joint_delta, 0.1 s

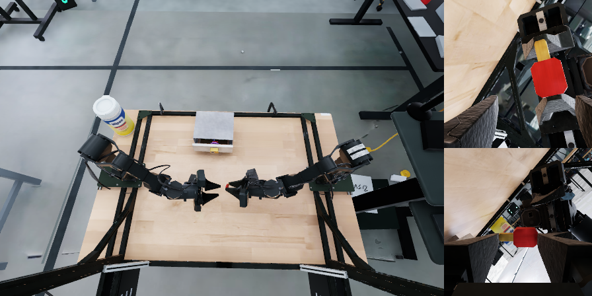R joints 20 103 37 50 27 54, -73 -15 129, 15 96 -25, -65 28 71, 45. L joints -22 99 32 51 -28 -128, -92 38 137, 10 -97 -24, 54 -15 83, 47. Camera -243 14 920, 40 1 -92, 2 -100 0

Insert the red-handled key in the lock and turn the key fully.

R494527511544513511455 L498486482511486436499
